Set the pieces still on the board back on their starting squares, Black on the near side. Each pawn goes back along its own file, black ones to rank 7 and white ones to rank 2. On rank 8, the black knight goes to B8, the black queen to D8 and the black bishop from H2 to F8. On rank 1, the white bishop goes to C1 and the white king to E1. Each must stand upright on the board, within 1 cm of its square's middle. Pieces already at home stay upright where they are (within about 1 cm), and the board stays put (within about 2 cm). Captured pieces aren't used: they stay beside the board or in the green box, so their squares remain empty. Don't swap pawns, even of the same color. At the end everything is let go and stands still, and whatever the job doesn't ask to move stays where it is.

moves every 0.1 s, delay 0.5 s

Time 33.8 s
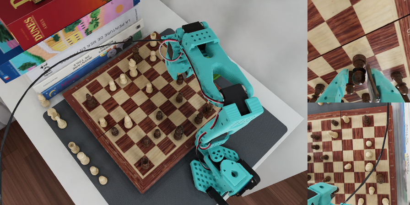C563 R519625329496600508596501528011

R511498490501508501490
R511499489501508501490
R511500489500508500490
R507500493500506500490
R507501494501506500490
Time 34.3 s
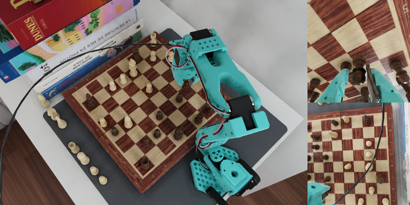C563 R523625325496600508598502520010

R509502492501508501490
R507501495501506501490
R504503498501504500490
R504505498500504500490
R503506498500504500490
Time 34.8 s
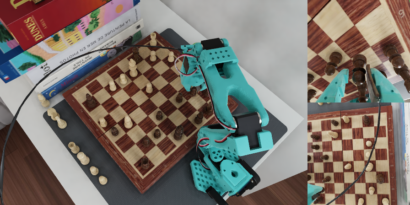C563 R527625320496600509599503510010

R503505499500503500490
R502503499
R502502500
R501501500500501500514
R502500500500501500508
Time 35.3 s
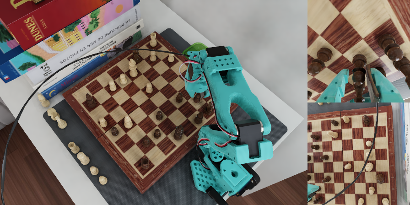C563 R529628318497600508600503504010

R502501500500501500505
hold
hold
hold
R499497500501499500500
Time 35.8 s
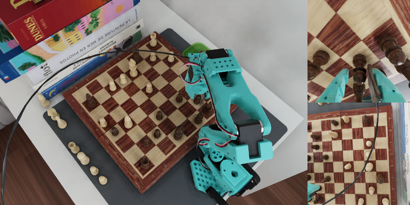C563 R529629318497600508600503503012

R496495500501497500500
R496490501501497500500
R498486500502498500500
R499487501
R499489500
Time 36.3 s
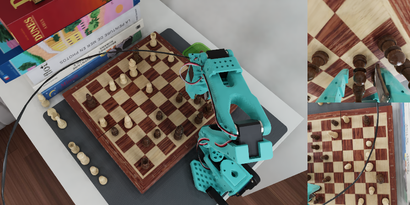C563 R529629318497600508600503502018

R499494499
R499497500
R499498500
R499498499
R499499499
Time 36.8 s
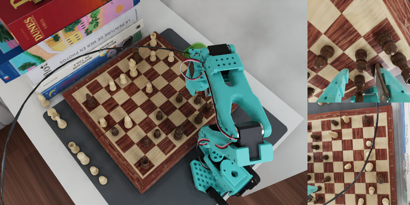C563 R529625318497600509600503503018

hold
R499498500
R499498500
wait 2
R499499499
R499499499
hold
R499499500
R498497504
R496496508501498500500
R495495511
R494495515500497500500
R492495518500496500500
R491497519500496500500
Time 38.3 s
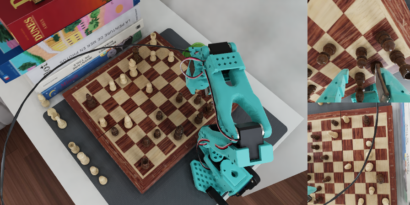C563 R529623318496599511600503503018

R490498521500496499500
R489499523500495499500
R488501523500495499500
R487504522500495499500
R488506520500495499500
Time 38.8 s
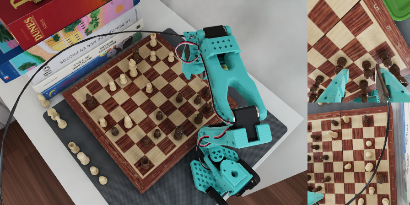C563 R526620326495599515600504507018

R488507518500495499500
R489508516499495499500
R490508513499495499500
R492508510499497499500
R494507507499497499500
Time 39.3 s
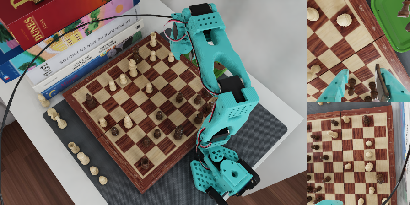C563 R520620338494598517599504513018

R496505503
R498503500
R499502500
R499502499
R499503499
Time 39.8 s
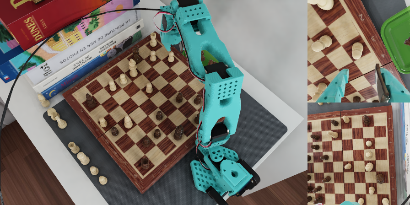C563 R516622346493598519598503518018

R499502499
R500502499
R499503498
R499502499
hold
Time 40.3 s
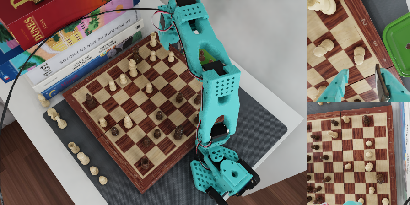C563 R515623347493598519598503519018

R500502499
R499502499
R499502499
R500503498
R500502499
hold
R499502499
R499503499
R500502499
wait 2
R499502499
R499502499
hold
R499505500
R499509499498498499500
R499510499498498499500
R498509500
R499510500
R499510501
R500507500
R502505501
R504505502499501500500
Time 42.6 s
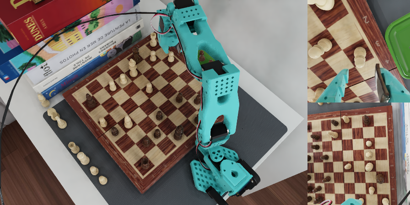C563 R515625346494598516598503521018

R505504502
R504504501500502500500
R504503501
R504502502500502500481
R503500502501502500481
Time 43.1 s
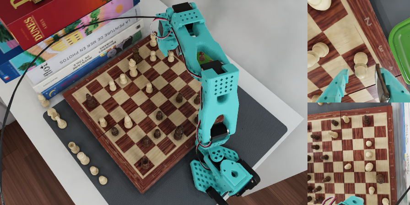C563 R515628346494599516598502521018

R502500502501501500490
R503500502501501500490
R503500502501501500490
R502494502502501501490
R502489503503501501490
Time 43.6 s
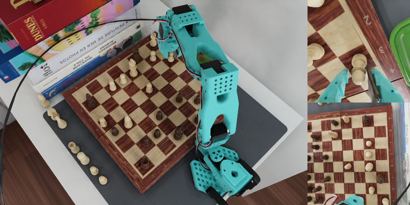C563 R515630346495599515598502521011

R499489503502502501490
R495490502500503501490
R497495501
hold
hold
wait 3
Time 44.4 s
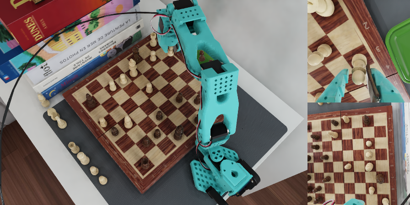C563 R515626348494598518598503520011

hold
hold
R497500503500501500490
R493500506500503501490
R492501506500505501490
R493501506499505501490
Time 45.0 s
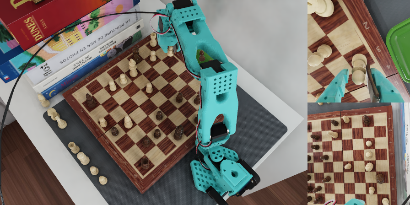C563 R515626348494598517598503519011

R494502505499506501490
R494504505499506501490
R495506502498504500490
R496508500
R498507499498501500490
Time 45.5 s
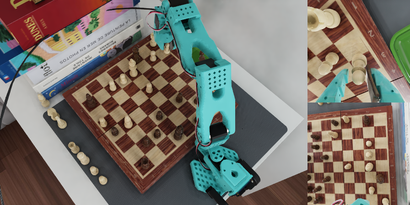C563 R513626349493598517599504515011

R499503500
R499501502501501501490
R499500502
R499500501
R499499501502500501514
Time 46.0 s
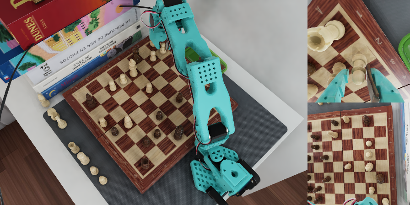C563 R510628351494599514600505506011

R499498501502499501507
R499498501502499501505
R499497503
R499497502
R499498502
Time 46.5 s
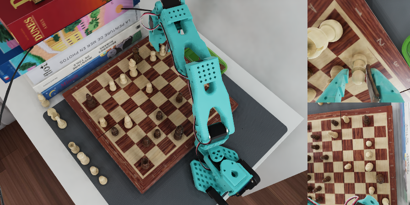C563 R510630351495599513600505505011

R498497502501499500500
R497496501
R498491500502499501500
R499487500503500501500
R500486500503500501506
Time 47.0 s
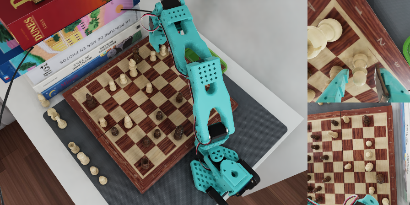C563 R510630350495599513600505505018

R499486501504499502506
R499491501503500501500
R500495500
R500497500
R499497501
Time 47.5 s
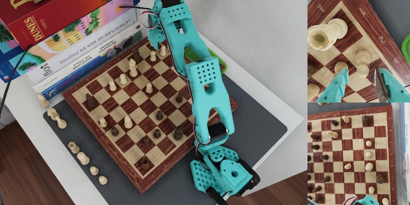C563 R509627351494599515600505506018

R500497501
R500498500
R500498500
R500497500
R500497500
R500497501
R500497500
R500497500
R500497500
R499498501
R499498501
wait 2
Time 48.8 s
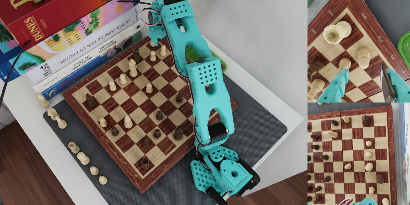C563 R509625351493598518600506506023

hold
R500498500
hold
R497497499501501501500
R488493497502506503500
R477488493504510507500
R470485489504512509500
R470484488504512510500
R474487489503510509500
R482489493503506507500
R492494498502502503500
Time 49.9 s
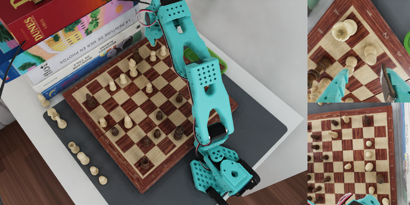C563 R506624350491598520600509499023

R498496501
R500498500
hold
hold
R499498501
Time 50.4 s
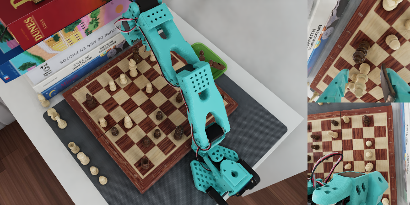C563 R494619345484595525596521482023

R499498501
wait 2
R500504500499501500500
R500509500498501499500
R500510500497501498500
R499506502500501500500
R498506503
R499507502
R498506502
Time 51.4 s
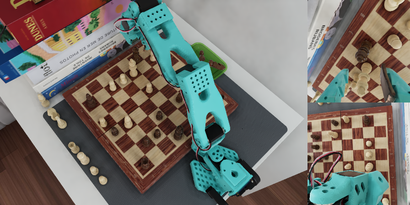C563 R494619345484595525596521481023

R499505501
R499503502
R499503501
R502502502501502501500
R503500503
